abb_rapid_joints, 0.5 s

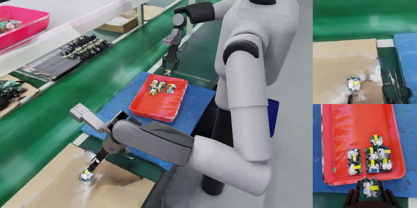R joints 52 63 -69 -99 21 22 62, 372 -163 82, -2 50 -87, 100 4 0, 36. L joints 28 37 -33 -116 -22 68 -28, 342 457 79, 52 -1 -85, -3 -100 -1, 69. Camera -49 784 715, 36 -68 -64, -89 -46 0
T_ROB_R: MoveAbsJ [52.4,62.6,-69.4,-99.5,20.9,21.8,62.4], vmax, fine, tool0;
T_ROB_R: g_MoveTo 36.4;
T_ROB_L: MoveAbsJ [28.2,37.2,-33.0,-115.6,-22.3,68.0,-28.2], vmax, fine, tool0;
T_ROB_L: g_MoveTo 69.2;

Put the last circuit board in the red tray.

T_ROB_R: g_MoveTo 26.4;
T_ROB_L: MoveAbsJ [29.5,41.3,-33.9,-112.6,-37.1,68.1,-15.3], vmax, fine, tool0;
T_ROB_L: g_MoveTo 70.4;
